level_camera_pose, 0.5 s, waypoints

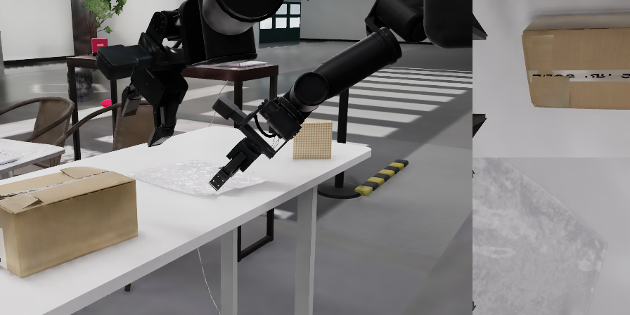R -45 370 1204, -64 75 14, 25 3 97, 107. L -166 188 944, -39 85 35, -63 -53 57, 75. Camera 373, 0 25 97, 100 0 0
R489593551436575514525503597107 L459547486461585535437447557075

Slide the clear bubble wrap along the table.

R489593549436576514524503597106 L459547486461585536437447557075
